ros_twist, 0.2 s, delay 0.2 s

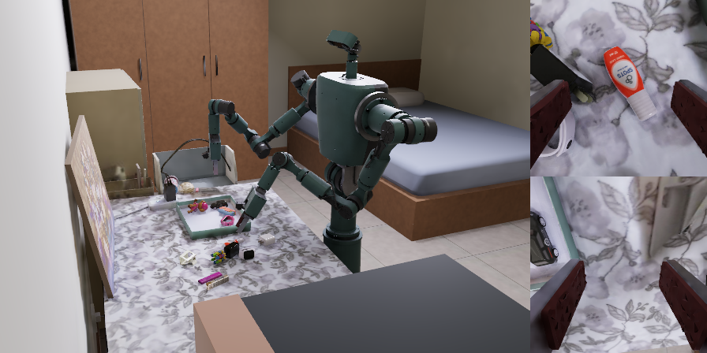R 420 -378 135, 0 -1 -100, -22 -98 1, 43. L 457 77 74, 53 -1 -85, -26 -95 -15, 58. Camera 949 1675 872, -32 -88 -34, -94 35 0

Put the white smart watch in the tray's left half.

right_twist: {linear: {x: 0.000, y: 0.000, z: 0.000}, angular: {x: 0.00, y: 0.00, z: 0.00}}
right_gripper: {position: 0.043}
left_twist: {linear: {x: -0.025, y: 0.100, z: 0.005}, angular: {x: 0.00, y: -0.15, z: 0.36}}
left_gripper: {position: 0.056}
